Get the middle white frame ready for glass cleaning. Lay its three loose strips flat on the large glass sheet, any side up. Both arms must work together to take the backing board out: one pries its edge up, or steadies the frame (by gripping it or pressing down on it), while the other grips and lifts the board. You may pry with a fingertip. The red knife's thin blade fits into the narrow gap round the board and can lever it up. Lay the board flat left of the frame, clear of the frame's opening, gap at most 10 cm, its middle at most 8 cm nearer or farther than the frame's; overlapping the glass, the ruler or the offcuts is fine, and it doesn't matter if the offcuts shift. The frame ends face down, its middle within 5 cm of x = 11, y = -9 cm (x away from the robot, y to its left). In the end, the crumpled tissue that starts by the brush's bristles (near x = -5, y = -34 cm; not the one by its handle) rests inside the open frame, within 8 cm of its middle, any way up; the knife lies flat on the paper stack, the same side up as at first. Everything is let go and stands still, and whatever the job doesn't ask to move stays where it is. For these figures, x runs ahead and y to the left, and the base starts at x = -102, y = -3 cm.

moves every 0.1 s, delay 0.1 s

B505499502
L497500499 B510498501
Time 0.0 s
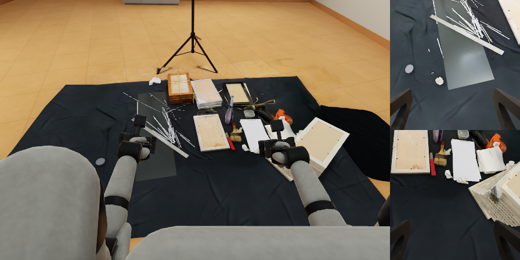C546 R589659385511565575598482502089e580605268 L449656386486565575598521500089e462605268

L498500499 B515498501
L498500499 B518497501
L497501499 B519496501
L497501499 B519496502
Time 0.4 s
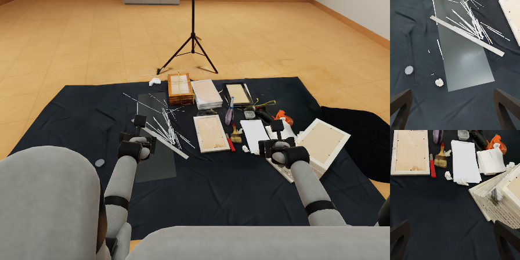C546 R586658385510565575598482503089e578605268 L446655385485565575598521501089e460604267

B519496501
B519496501
B519496501
B519496501
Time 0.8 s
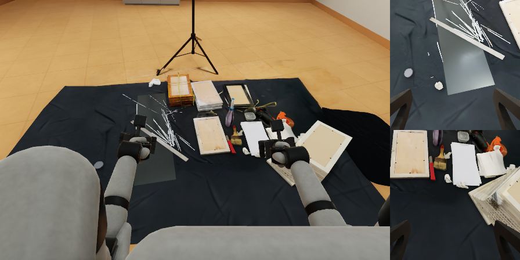C545 R585660384512565575598482500089e574607267 L445657387487565575598521498089e456606269

B519496501
B519496501
B519496502
B519496502
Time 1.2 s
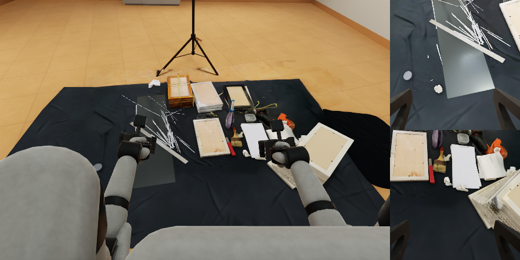C546 R588660386511565575598482501089e577607269 L448657388487565575598521499089e459606270

B519496501
B519496501
B519496501
B519496501
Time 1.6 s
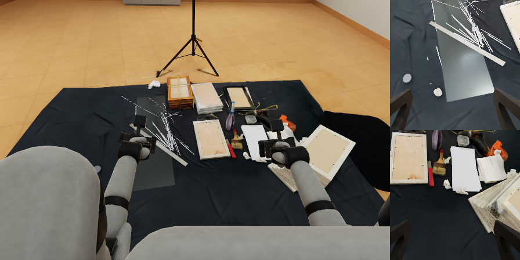C545 R584658384511565575598482501089e574605266 L444655386487565575598521499089e455604268

B519496501
B519496501
B519496501
B519496501
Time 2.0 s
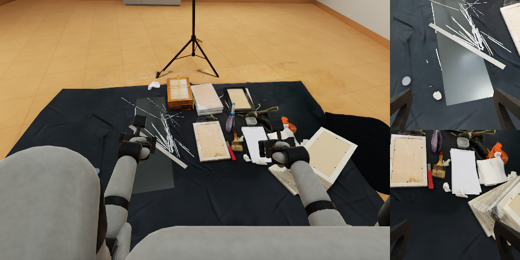C546 R587663381511565575598482501089e577610264 L447660383487565575598521499089e459609266

B519496501
B519496502
B519496502
B519496501
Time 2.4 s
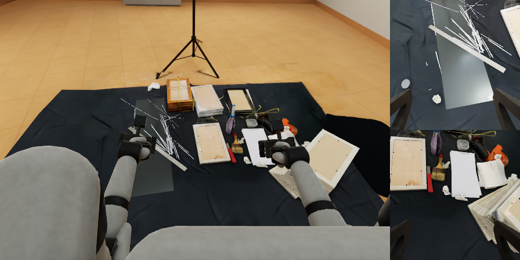C546 R584659384511565575598482502089e575605267 L444656386486565575598521500089e456605268

B519496501
B519496501
B519496501
B519496501
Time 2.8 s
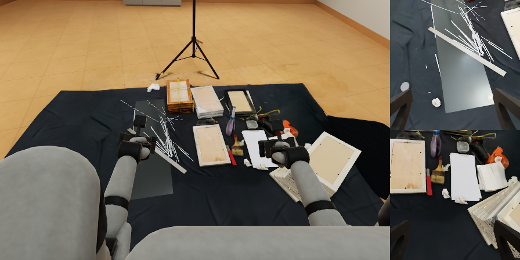C546 R581660384511565575598482502089e571606266 L441657385486565575598521500089e453606267

B519496501
B519496501
B519496501
B519496502
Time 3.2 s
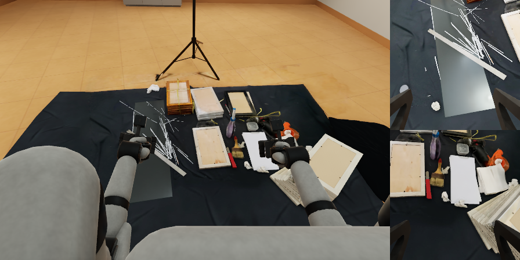C546 R584656383511565575598482501089e574603265 L444653385487565575598521499089e456602267

B519496501
B519496501
B519496501
B519496502
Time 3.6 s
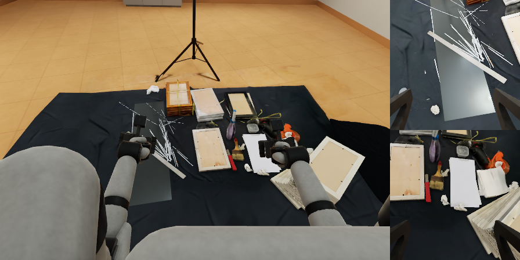C546 R583660384509565575598482504089e576606267 L443657383485565575598521502089e457606266

B519496501
B519496501
B519496501
B519496501
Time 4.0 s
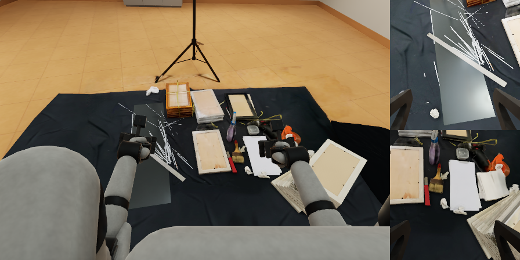C546 R584660381511565575598482501089e574606264 L444657383486565575598521500089e455606265

B520496501
B520496502
B520496502
B519496501
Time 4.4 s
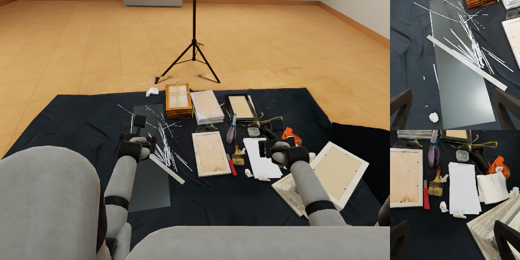C545 R583659384511565575598482501089e573605266 L443656386486565575598521500089e455605268

B519496501
B519496501
B519496501
B519496501
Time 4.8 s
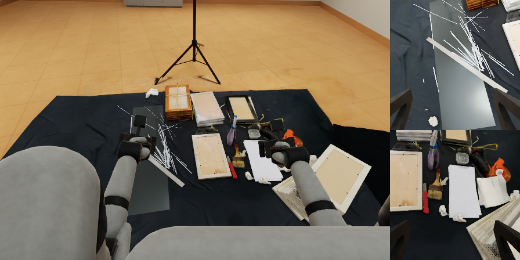C546 R584657381511565575598482501089e573604264 L444654384487565575598521499089e455603266

B519496501
B519496501
B519496501
B519496501
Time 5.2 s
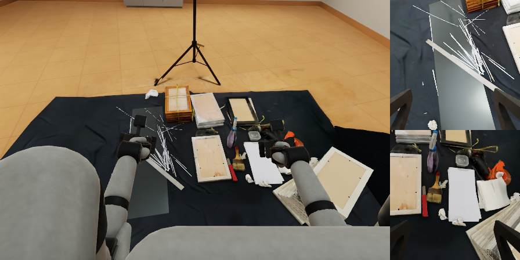C545 R585655385510565575598482502089e576602268 L444652386486565575598521500089e457601268

B519496502
B519496501
B519496501
B519496501
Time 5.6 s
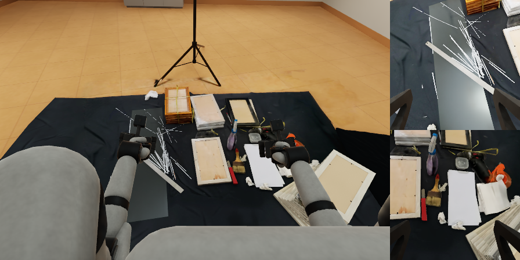C545 R585656386511565575598482501089e575603268 L445653388487565575598521499089e456602270

B519496501
B519496501
B519496501
B519496502
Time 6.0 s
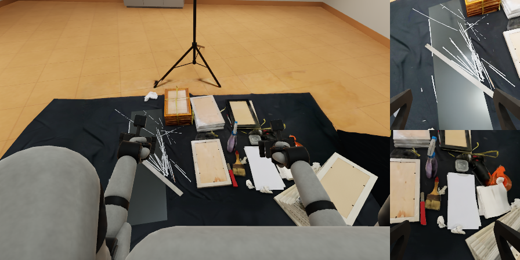C545 R584658383511565575598482501089e574604266 L444655385486565575598521500089e456603267

B519496502
B519496501
B519496501
B519496501
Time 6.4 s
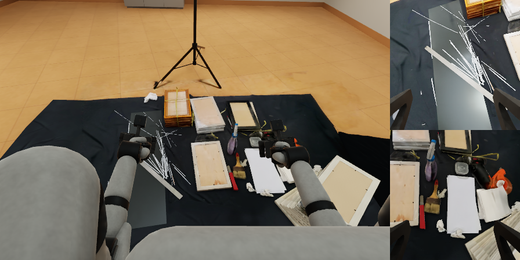C546 R584657386511565575598482502089e575603268 L444654386486565575598521500089e457603269

B519496501
B519496501
B519496501
B519496501
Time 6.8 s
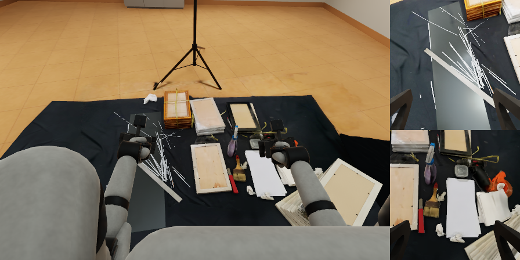C546 R588658382511565575598482502089e579604265 L448655383486565575598521500089e461604266

B519496502
B519496502
B519496501
B519496501
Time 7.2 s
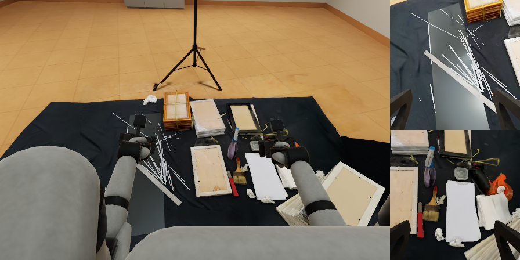C545 R585656388511565575598482502089e576603270 L445653388486565575598521500089e457602271

B519496501
B519496501
B519496501
B519496501
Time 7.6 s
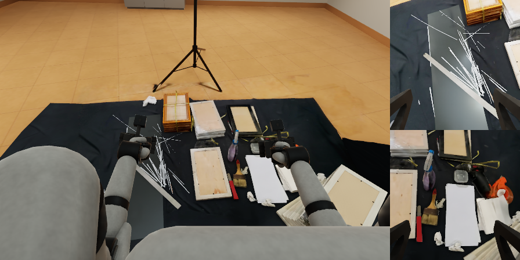C546 R585658382511565575598482502089e576604265 L445655384486565575598521500089e457604266

B519496501
B519496501
B519496501
B519496501
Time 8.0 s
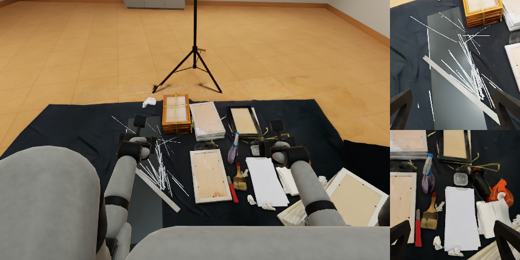C546 R587659380511565575598482502089e578605263 L447656381486565575598521500089e460605264

B519496502
B519496502
B519496501
B519496501
